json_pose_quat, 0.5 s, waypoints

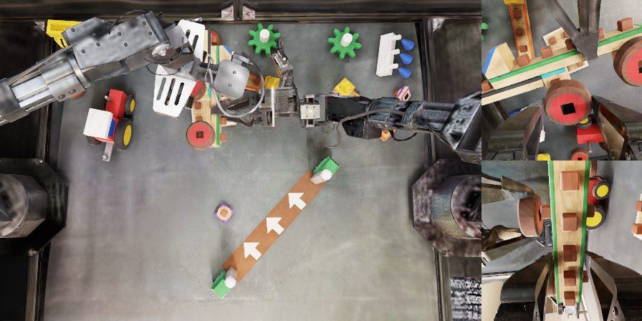R 177 39 128, -2 100 -8, -1 -8 -100, 31. L 215 87 170, 0 -10 -100, -96 27 -2, 51. Camera -6 -8 861, 12 1 -99, 0 -100 -1
{"right": {"position": [0.177, 0.039, 0.128], "rotation": [0.678, -0.735, -0.003, 0.010], "gripper": 0.031}, "left": {"position": [0.215, 0.087, 0.170], "rotation": [0.030, 0.602, -0.797, 0.038], "gripper": 0.051}}

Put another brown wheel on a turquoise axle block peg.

{"right": {"gripper": 0.000}, "left": {"position": [0.226, 0.072, 0.172], "rotation": [0.033, 0.626, -0.778, 0.041], "gripper": 0.010}}
